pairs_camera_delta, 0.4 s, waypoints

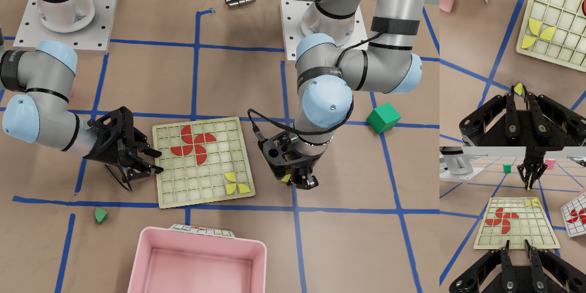R -145 36 890, 65 28 70, 15 86 -48, 40. L 161 71 897, -7 49 87, -42 -80 43, 23. Camera 817, 7 -50 -87

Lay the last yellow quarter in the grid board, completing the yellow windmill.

R: position x=+0 y=+0 z=+0 rotation rx=+0.0 ry=-0.1 rz=+0.1 grip=-1 | L: position x=+3 y=-16 z=-31 rotation rx=-0.2 ry=+0.0 rz=+0.0 grip=-23
